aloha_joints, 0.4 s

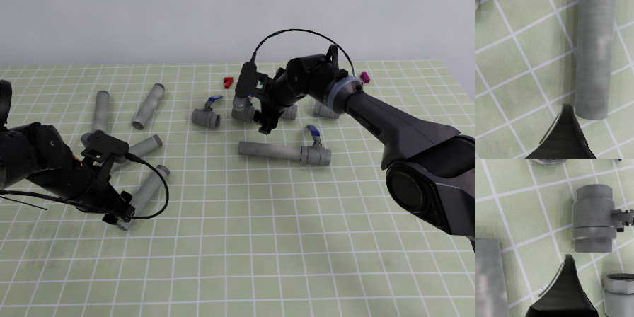R joints 23 144 -127 9 44 -56, 558 -16 66, 52 29 -81, 85 -32 43, 54. L joints -1 90 -52 -13 44 35, 308 266 67, 19 -10 -98, -46 -89 0, 54. Camera 32 38 551, 62 0 -78, -2 -100 -2
[-0.016, 1.564, -0.908, -0.223, 0.770, 0.607, 0.54, 0.405, 2.517, -2.218, 0.152, 0.770, -0.974, 0.54]

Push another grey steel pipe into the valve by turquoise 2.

[-0.016, 1.564, -0.907, -0.223, 0.770, 0.607, 0.54, 0.396, 2.569, -2.283, 0.189, 0.788, -0.983, 0.53]
